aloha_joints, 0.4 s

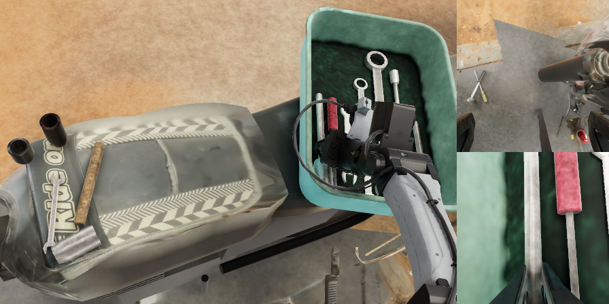R joints -21 86 65 -35 -19 12, 375 -394 29, 62 11 -78, -32 -86 -38, 15. L joints 13 78 98 -83 5 13, 280 358 168, 46 1 -89, -1 -100 -2, 98. Camera 60 -7 752, 42 -24 -88, -26 -96 13
[0.224, 1.360, 1.714, -1.453, 0.094, 0.219, 1.00, -0.371, 1.493, 1.140, -0.619, -0.336, 0.215, 0.15]

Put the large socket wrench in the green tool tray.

[0.224, 1.360, 1.714, -1.453, 0.094, 0.219, 1.00, -0.369, 1.461, 1.097, -0.613, -0.363, 0.235, 0.00]
